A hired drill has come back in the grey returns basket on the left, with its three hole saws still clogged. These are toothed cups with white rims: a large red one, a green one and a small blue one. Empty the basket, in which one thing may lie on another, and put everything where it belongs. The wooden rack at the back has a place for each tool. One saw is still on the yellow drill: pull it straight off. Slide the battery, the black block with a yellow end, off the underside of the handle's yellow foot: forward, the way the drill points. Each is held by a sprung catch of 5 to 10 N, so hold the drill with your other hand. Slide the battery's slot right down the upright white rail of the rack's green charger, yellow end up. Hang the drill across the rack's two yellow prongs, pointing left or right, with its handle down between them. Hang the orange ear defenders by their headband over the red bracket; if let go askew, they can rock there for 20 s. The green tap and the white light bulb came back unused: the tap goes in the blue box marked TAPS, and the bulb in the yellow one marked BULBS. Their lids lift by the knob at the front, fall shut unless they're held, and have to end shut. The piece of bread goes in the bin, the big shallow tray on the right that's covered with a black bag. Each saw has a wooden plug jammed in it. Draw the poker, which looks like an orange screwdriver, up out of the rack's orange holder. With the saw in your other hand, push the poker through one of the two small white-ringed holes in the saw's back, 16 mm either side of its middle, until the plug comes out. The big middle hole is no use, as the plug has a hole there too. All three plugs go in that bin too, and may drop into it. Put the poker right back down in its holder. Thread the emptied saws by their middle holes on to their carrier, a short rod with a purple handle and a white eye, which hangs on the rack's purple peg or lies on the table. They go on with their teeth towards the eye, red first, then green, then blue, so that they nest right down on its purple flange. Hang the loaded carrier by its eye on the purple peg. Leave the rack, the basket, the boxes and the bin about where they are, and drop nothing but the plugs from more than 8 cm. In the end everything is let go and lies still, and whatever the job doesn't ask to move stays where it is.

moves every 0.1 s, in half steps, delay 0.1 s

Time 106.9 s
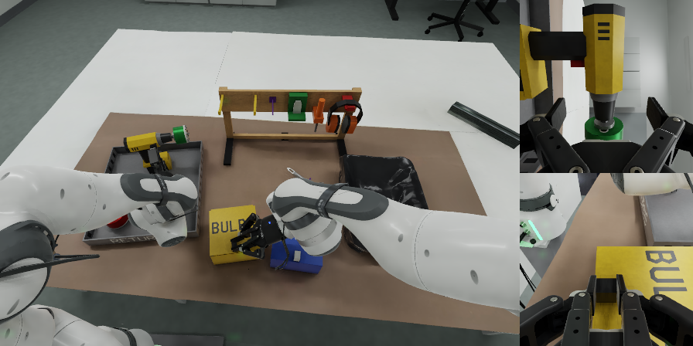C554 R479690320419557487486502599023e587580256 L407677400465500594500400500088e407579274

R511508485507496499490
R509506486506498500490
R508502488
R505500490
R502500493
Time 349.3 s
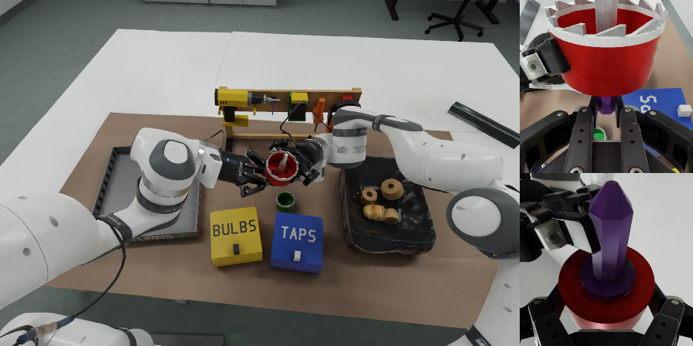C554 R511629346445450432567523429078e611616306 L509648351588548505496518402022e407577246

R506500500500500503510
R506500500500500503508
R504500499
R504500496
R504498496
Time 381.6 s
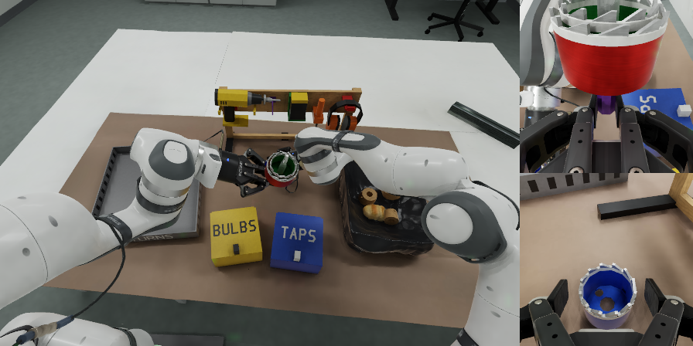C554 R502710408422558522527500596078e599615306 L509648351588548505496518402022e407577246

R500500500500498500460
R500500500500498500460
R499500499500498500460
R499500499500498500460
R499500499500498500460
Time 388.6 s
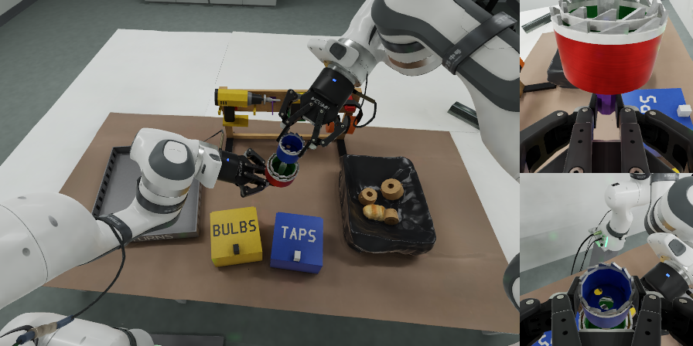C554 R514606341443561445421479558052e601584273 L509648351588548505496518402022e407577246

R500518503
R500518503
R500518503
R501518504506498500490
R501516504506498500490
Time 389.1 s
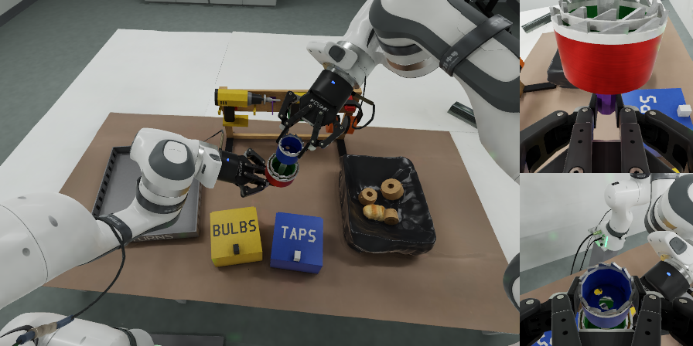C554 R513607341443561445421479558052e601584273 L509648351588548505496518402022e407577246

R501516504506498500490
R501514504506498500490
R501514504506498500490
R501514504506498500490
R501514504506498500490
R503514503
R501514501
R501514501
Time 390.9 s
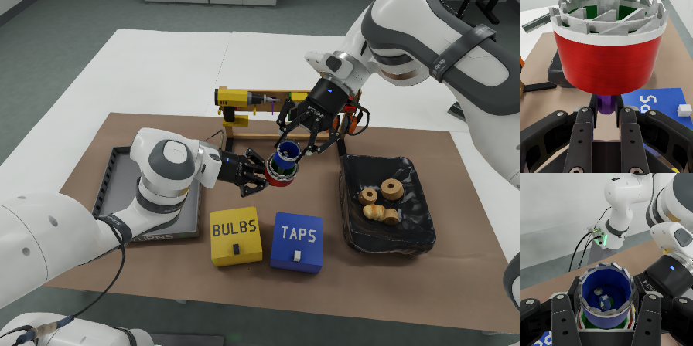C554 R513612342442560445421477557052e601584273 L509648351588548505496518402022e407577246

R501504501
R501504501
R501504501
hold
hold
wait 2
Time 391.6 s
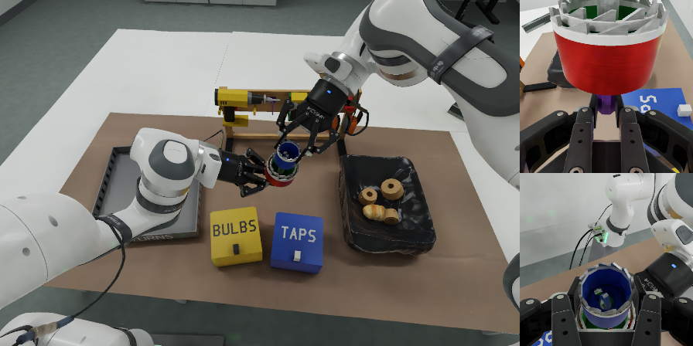C554 R513613342443562445421478557052e601584273 L509648351588548505496518402022e407577246

hold
hold
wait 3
R500508500
R499514501503500503490
R497530506
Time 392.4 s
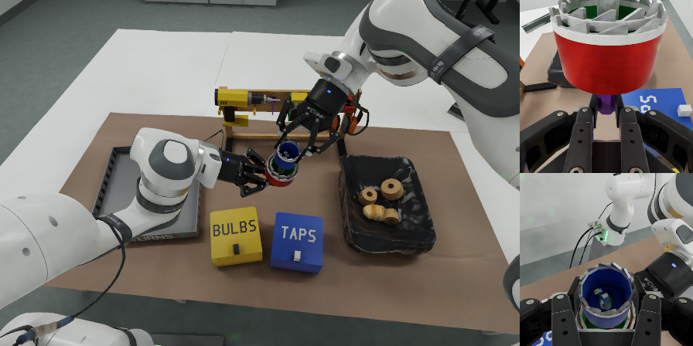C554 R513613342444562446421477556052e601584273 L509648351588548505496518402022e407577246

R495544507
R492552510
R491556508
R491548505
R493538504
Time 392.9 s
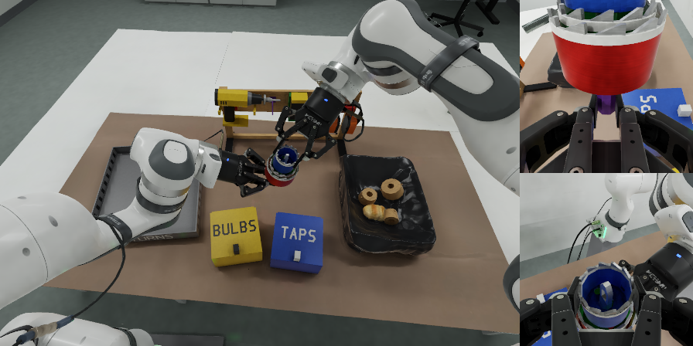C554 R512621344443562447421476557052e601584273 L509648351588548505496518402022e407577246

R494522500
R496512498
R496508498
R496506498
R496506498499500501526
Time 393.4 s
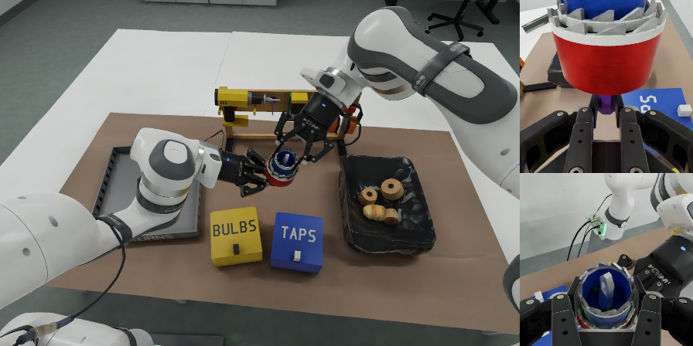C554 R512623345443562447421476557052e601584273 L509648351588548505496518402022e407577246

R496506498499500501526
R496506498499500501526
R497502497499500501522
R497500497499500501509
R497498497
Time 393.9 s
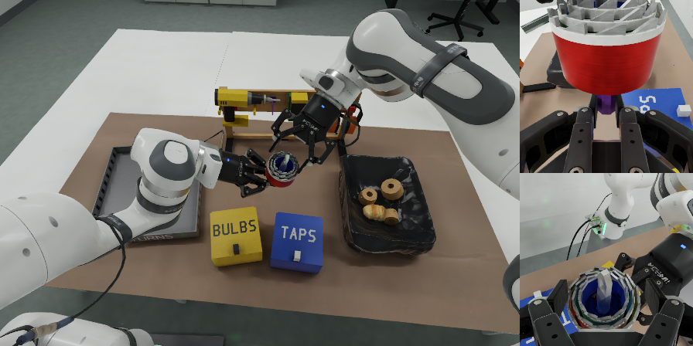C554 R512624345443562447421476557078e601584273 L509649351588548505496518402022e407577246

R497498497
R497498497
R497498497
R499498499
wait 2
R511488512
R523480525
R546460548
R566440564
R594434566497500497500
R616440563495502491500
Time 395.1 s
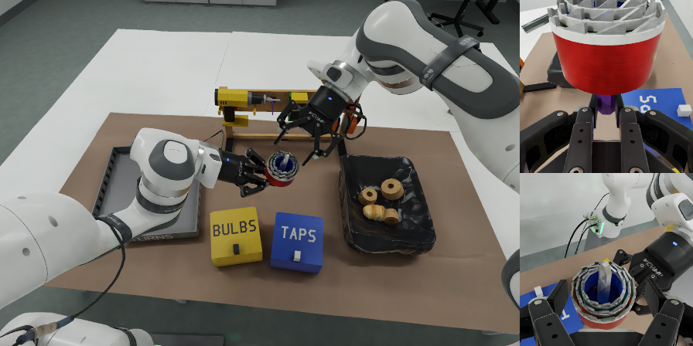C554 R517618350441563449422473557078e603585274 L509648351588548505496518402022e407577246

R643472533492508483500
R663502504491514475500
R678526477492518473500
R685538457493522468500
R689548440496522469500
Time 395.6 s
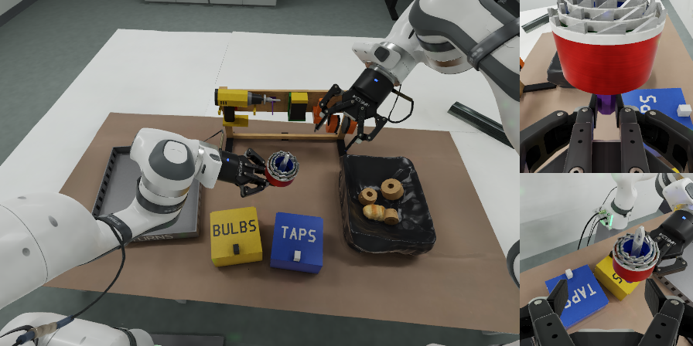C554 R545616354442565450425482564078e607585273 L509648351588548505496518402022e407577246

R688552431496524469500
R687554426494524473500
R684552426491526475500
R682552427491526481500
R681550429491526484500
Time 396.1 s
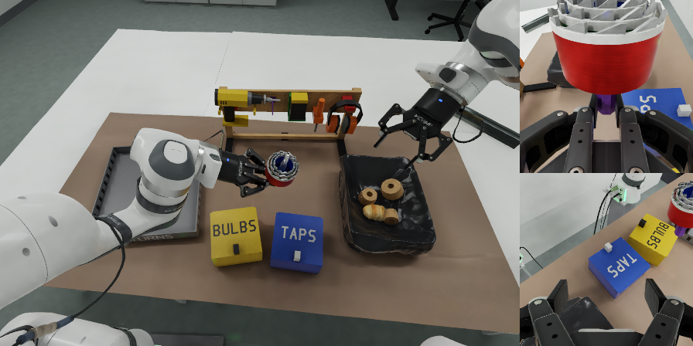C554 R579624345443571458435493576078e607579259 L509648351588548505496518402022e407577246

R675548431491526490500
R669544431490526492500
R642536439492522494500
R615528445493516495500
R569516460493508495500
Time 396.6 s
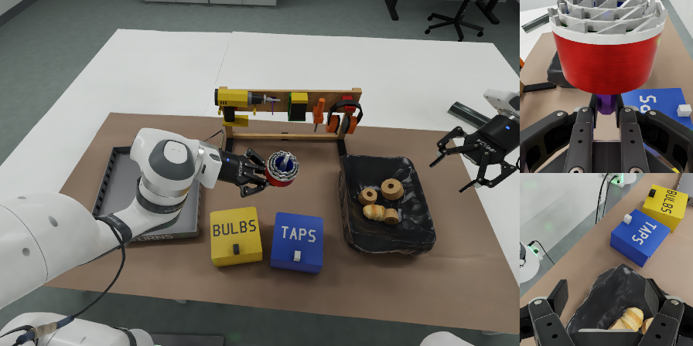C554 R610632337437570467450496587078e608577253 L509648351588548505496518402022e407577246

R534508469495502494500
R513502475493498493500
R507500478495496491500
R507500478495496491500
R507500478496496493500
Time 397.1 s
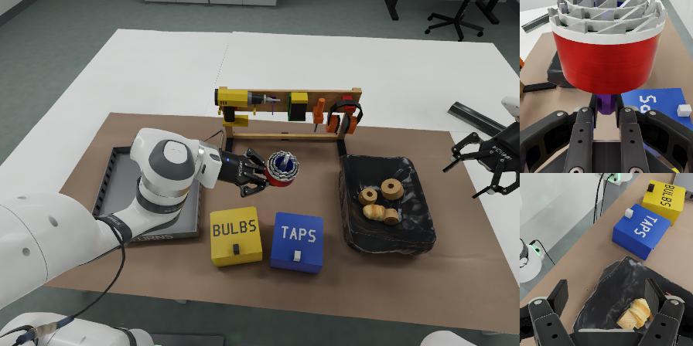C554 R614633335437570467452497588078e609577252 L509648351588548505496518402022e407577246

R505500482496496496500
R502500487
R502502493
hold
hold
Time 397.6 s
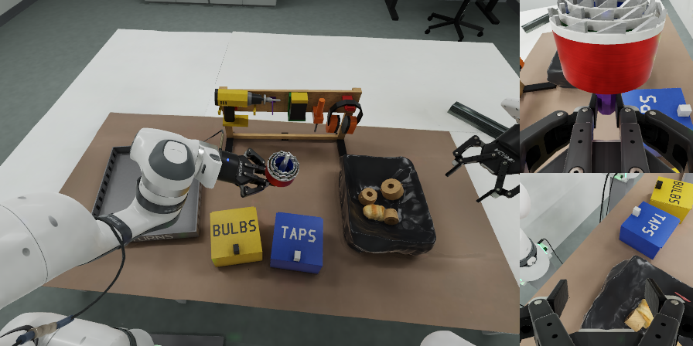C554 R614633332439571465450500587078e608577251 L509648351588548505496518402022e408577246

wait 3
L517494522496502504490
L532488544490504507490
L553480574484504512490
L571474600478504514490
L580468619474492516490
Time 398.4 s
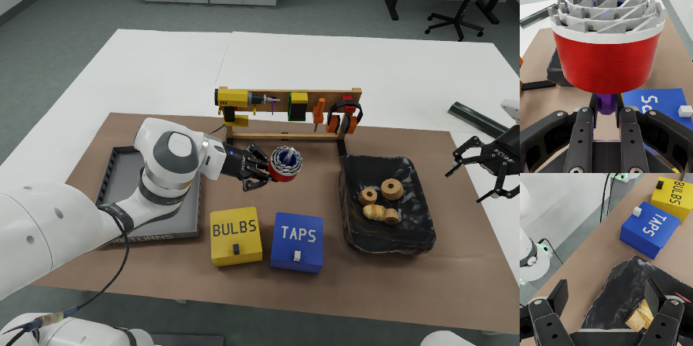C554 R614633332439571465450500587078e608577251 L512646356585553502494513401022e409577253

L584466629472480514490
L571464630475456511490
L559460622478436512490
L539462600484420509490
L523462576490412507490
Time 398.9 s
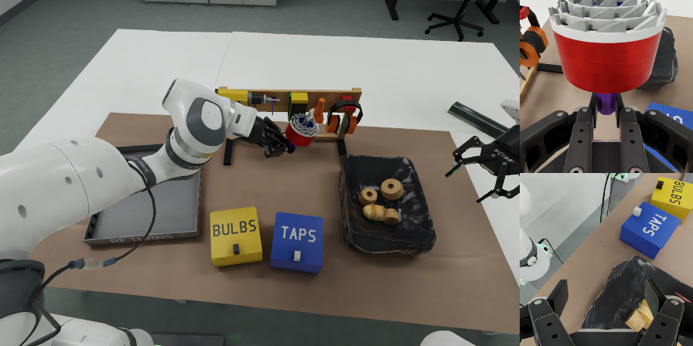C554 R614633332439571465450500587078e608577251 L521641378576563516522497403022e413579268

L511468554496414504490
L501478540499418501490
L494490529503430500490
L490494522504444499490
L492492515506458497490
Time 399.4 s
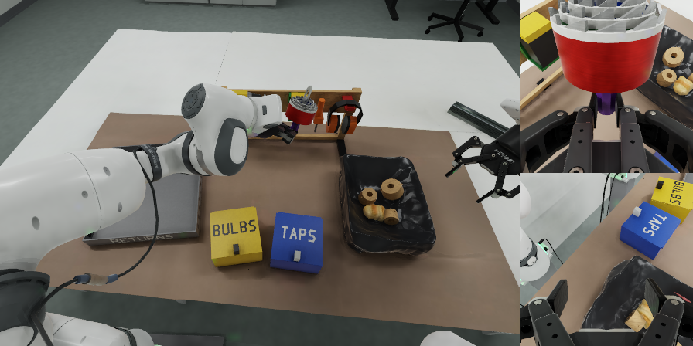C554 R614633332439571465450500587078e608577251 L521639387557567547567495426022e415579268

L492492515509462498490
L492492515509462498490
L495494512510462496490
L500494508509470495490
L501498507509470495490
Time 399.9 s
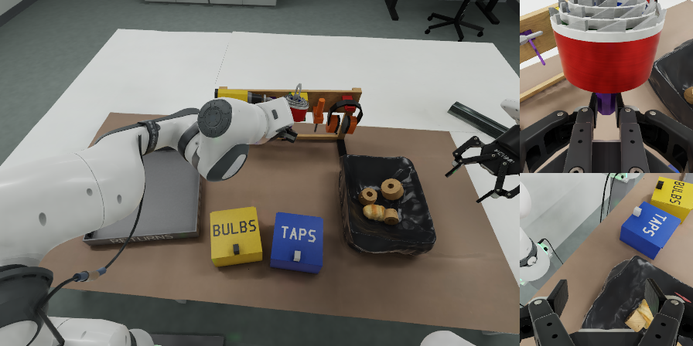C554 R614633332439571465450500587078e608577251 L517641390541567561584498446022e414579269

L501508510510468496490
L505504509510474496490
L508506515510468496490
L506524524514462495490
L503546533519454494490
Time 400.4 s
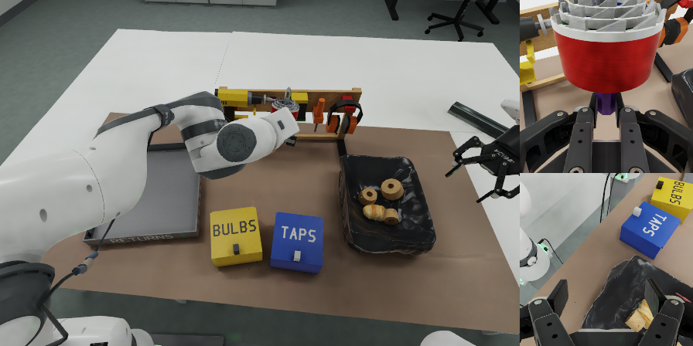C554 R614633332439571465450500587078e608577251 L511647392522564573595503468022e415580271

L505572539523458493490
L512592540525464491490
L521604541526476490490
L526610541526484490490
L528618543529492490490
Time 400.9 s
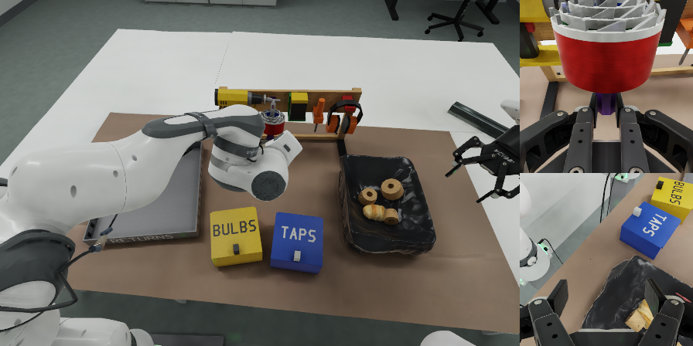C554 R614633332439571465450500587078e608577251 L505665398501551586600504496022e417584283

L526622544530496492490
L529608538527502492490
L532594533523504493490
L536556537519506494490
L540522547514506495490
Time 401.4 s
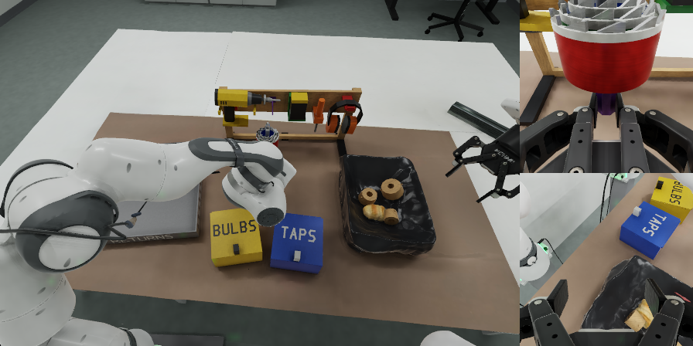C554 R614633333439571465450500587078e608577251 L503688406498538593600502502022e420593299

L541494552510508496490
L541482555509508495490
L542482543507508496490
L542486532506510497490
L544492516504510499490
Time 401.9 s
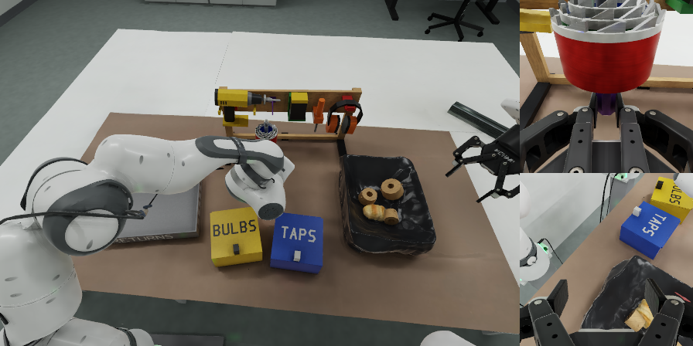C554 R614633333439571465450500587078e608577251 L503688415497535594600500504022e421597305

L544494507503512500490
L544494501503512500490
L543492499503512500490
L541492498503512500490
L541492498503512500490
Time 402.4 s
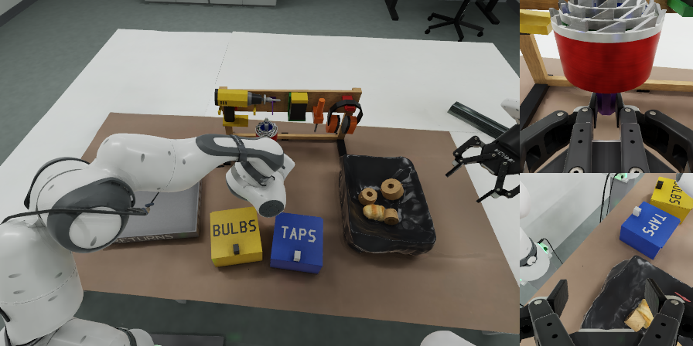C554 R614633333439571465450500587078e608577251 L504688416498535594600499503022e422598306

L534494499501510501490
L521498500501506501490
L510500502
hold
hold
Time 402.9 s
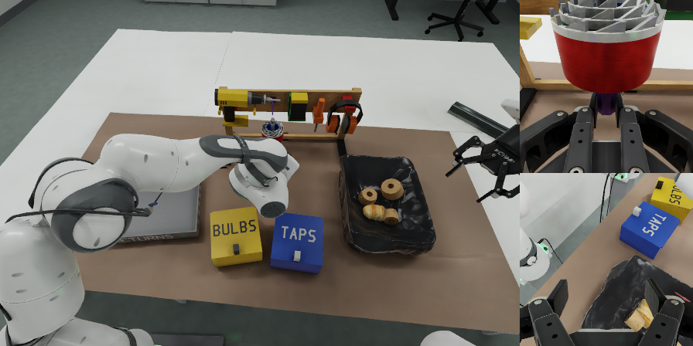C554 R614633333439571465450500587078e608577251 L509687416502534594600500498022e423599306

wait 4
L499498501
L497498503
L497498506497500500490
L497500508
L497500511
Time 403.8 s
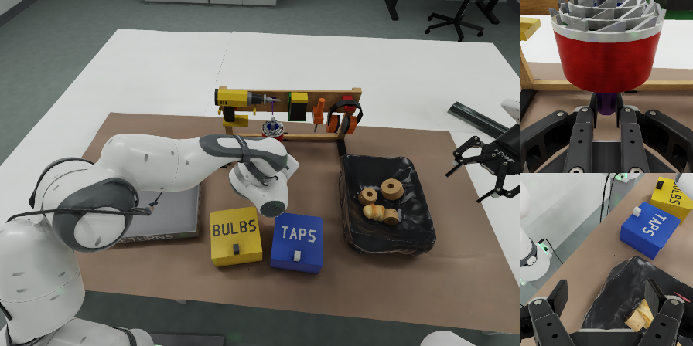C554 R614633333439571465450500587078e608577251 L509687416502534594600500498022e423599307

L495502512
L494504514
L495506515
L495506515
L496506514
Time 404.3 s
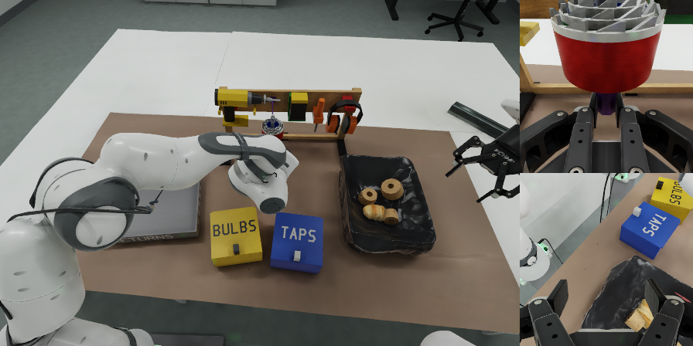C554 R614633333439571465450500587078e608577251 L508687418502534594600500498022e423600307

L498506515
L498506515
L498504515
L498504515
L498504515
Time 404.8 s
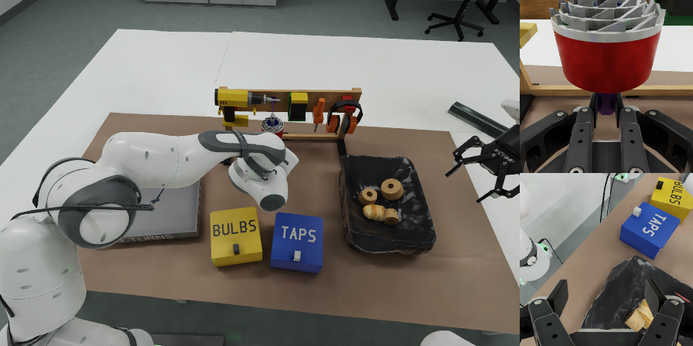C554 R614633333439571465450500587078e608577251 L508687421502534594600500498022e423601308

L498504515
L498504515
L496504517
L498504518
L499504517
